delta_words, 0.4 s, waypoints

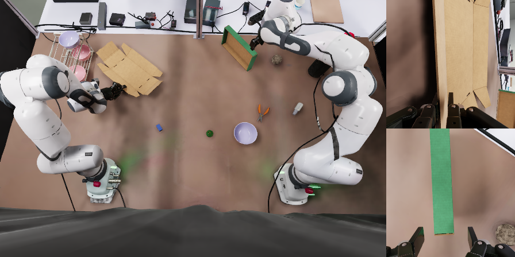R 363 1009 859, -6 99 11, 82 -1 57, 66. L -458 1184 687, 56 53 64, 37 -85 38, 15. Camera 1219, -1 95 32, 100 1 0

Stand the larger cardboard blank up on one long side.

R right 0 open 1 L left 3 down 8 away 2 tipnear 2 ccw 1 close 14
